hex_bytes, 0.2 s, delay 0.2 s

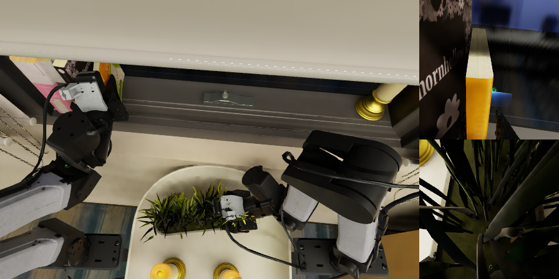R 32 771 120, -74 67 -10, -15 -1 99, 62. L -230 500 376, 0 3 100, 100 -7 1, 22. Camera 708, 0 91 42, 100 0 0

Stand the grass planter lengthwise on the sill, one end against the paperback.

8707F479A80B8057FB7E883881273E8018087F8C3B
